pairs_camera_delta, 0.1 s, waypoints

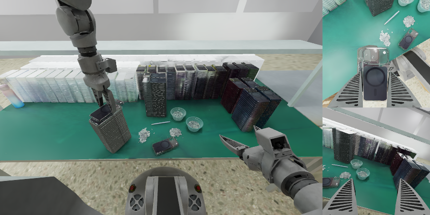R 298 101 506, 3 -26 96, 95 -29 -11, 119. L -250 -1 601, 0 78 63, 86 32 -39, 72. Base. Camera 688, 0 -78 -63

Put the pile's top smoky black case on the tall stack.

R: position x=+0 y=+0 z=+0 | L: position x=-8 y=-3 z=+6 rotation rx=-0.4 ry=+0.3 rz=+0.4 grip=-6 | base forward=-1 left=+0 turn_left=+0.0
